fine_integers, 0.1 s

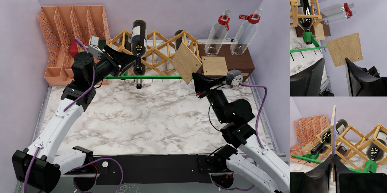R 261 -153 338, 87 40 29, 47 -84 -27, 4. L 317 87 358, 74 -66 -7, -17 -29 94, 35. Camera -170 42 941, 49 -1 -87, -1 -100 0
26076,-15290,33783,-15950,-1174,-20135,372,31728,8666,35850,16684,4333,8885,3462

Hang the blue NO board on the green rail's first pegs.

25881,-13585,37623,-13970,2945,-18624,0,31716,8381,36272,16544,4137,8896,3372
